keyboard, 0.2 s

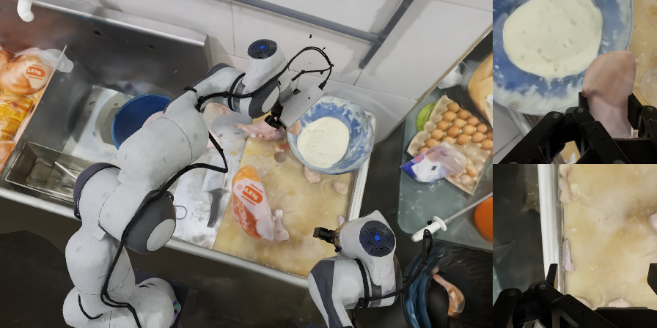R 257 1051 101, 2 100 8, -96 0 27, 87. L 133 1040 464, 29 95 -10, -71 14 -69, 40. Camera 1518, 0 95 30, 100 0 0

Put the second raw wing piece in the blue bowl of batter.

L> d27 r1 s10 x39
